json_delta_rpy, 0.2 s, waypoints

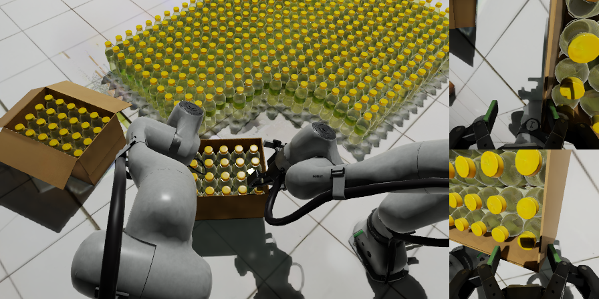R 171 15 180, 3 41 -91, -9 -91 -41, 80. L 254 346 196, -9 42 -90, -15 -90 -40, 80. Camera -321 247 1191, 55 -12 -82, -19 -98 2

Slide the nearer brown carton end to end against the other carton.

{"right": {"position": {"x": 7.5, "y": 29.7, "z": 9.8}, "rotation": {"roll": 1.5, "pitch": -0.6, "yaw": -1.4}}, "left": {"position": {"x": 6.3, "y": 36.5, "z": -5.2}, "rotation": {"roll": 2.2, "pitch": -0.3, "yaw": -1.4}}}
